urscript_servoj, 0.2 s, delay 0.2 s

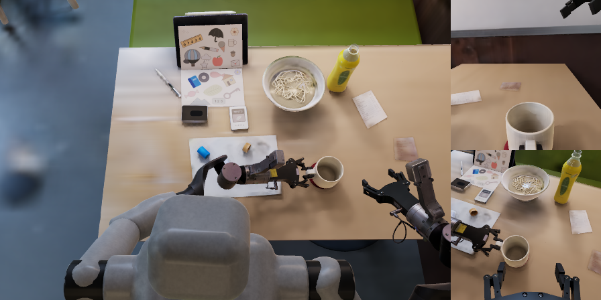R joints -52 30 78 -127 32 46 68, 262 -431 260, 75 31 -58, 38 -92 0, 71. L joints -30 0 66 -67 -23 3 -24, 344 -293 64, 11 -97 -21, -99 -12 0, 17. Camera -49 -28 1262, 36 -1 -93, 0 -100 1
servoj([-0.9023, 0.5286, 1.3685, -2.2218, 0.5523, 0.8072, 1.1843]) # right
rq_move(0) # right
servoj([-0.5236, -0.0029, 1.1577, -1.1644, -0.3974, 0.0444, -0.4241]) # left
rq_move(192) # left

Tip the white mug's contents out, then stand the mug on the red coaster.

servoj([-0.5244, -0.0009, 1.1587, -1.1651, -0.3952, 0.0515, -0.4152]) # left
rq_move(132) # left
